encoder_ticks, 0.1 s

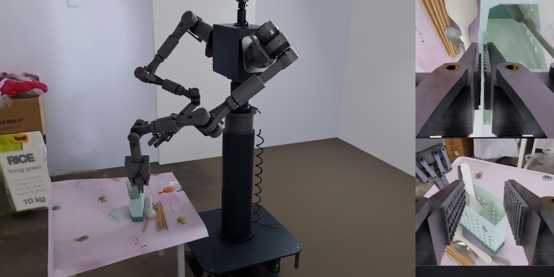R joints -51 88 -18 -107 -38 94 111, 386 -114 287, 81 40 -43, 43 -90 -5, 32. L joints 32 103 -44 -32 -71 61 -108, 492 49 145, -13 -42 -90, 96 -29 -1, 2. Torso joints 77. Base. Head 0 60. Camera 818 1650 967, -35 -87 -34, -93 37 0
1463,3047,1847,831,1614,3112,3307,32,2414,3223,1547,1685,1236,2744,821,2,77,0,0,2048,2048,2729

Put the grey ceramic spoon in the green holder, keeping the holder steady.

1441,3048,1886,848,1651,3066,3319,34,2412,3225,1545,1693,1232,2748,826,0,77,0,0,2048,2048,2729
